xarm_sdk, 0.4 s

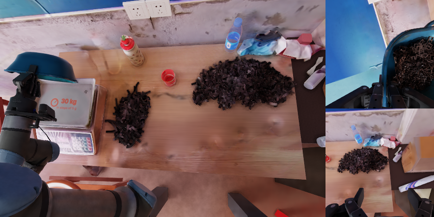R 379 -339 429, 48 -2 -88, -4 -100 0, 87. L 561 556 335, 100 1 -8, -8 32 -94, 7. Camera 293 -4 851, 24 18 -95, 4 -98 -18
right.set_servo_cartesian([378.6, -339.3, 429.5, -179.7, -28.5, -2.7])
right.set_gripper_position(848)
left.set_servo_cartesian([561.2, 555.6, 334.7, -95.0, 18.9, -91.3])
left.set_gripper_position(66)

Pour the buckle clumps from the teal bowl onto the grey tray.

right.set_gripper_position(849)
left.set_servo_cartesian([536.6, 554.8, 330.7, -88.5, 17.9, -89.3])
left.set_gripper_position(0)
